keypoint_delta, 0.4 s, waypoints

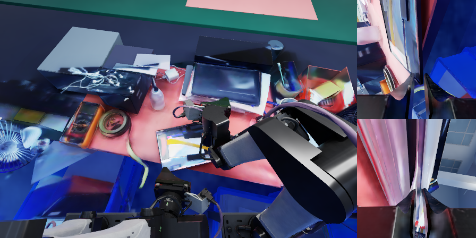R 166 487 336, 18 25 95, 4 -97 24, 10. L -40 544 93, 17 54 83, 6 83 -55, 15. Camera 558, 0 88 47, 100 0 0

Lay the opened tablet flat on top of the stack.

R501500501500492501499511497 L493501486516497495520523481
